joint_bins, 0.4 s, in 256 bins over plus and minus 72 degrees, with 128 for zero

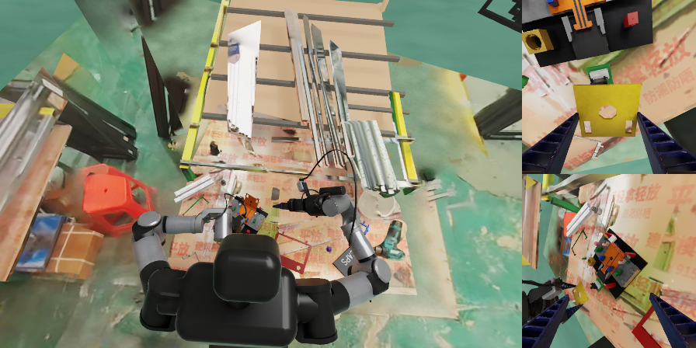R joints -28 -57 16 -103 -95 69 -73, 386 -144 226, 22 70 -68, 20 -71 -67, 102. L joints -58 44 -69 -119 59 90 42, 242 102 104, 0 0 -100, -62 -78 0, 75. Camera 10 -49 1379, 42 1 -91, 5 -100 1

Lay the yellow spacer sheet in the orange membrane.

128 128 128 128 128 128 128 254 113 109 135 176 137 126 143 155
